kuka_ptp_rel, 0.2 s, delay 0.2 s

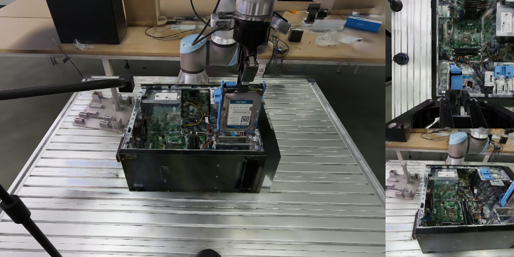R joints 91 -85 81 -88 -90 -89, 542 143 348, 0 0 -100, -100 -2 0, 26. Camera 1095 35 688, -75 -2 -67, -3 100 0

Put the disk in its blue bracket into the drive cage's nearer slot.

PTP_REL {A1 0.03, A2 -0.01, A3 0.29, A4 -0.29, A5 0.00, A6 0.03}
GRIP(0.0)
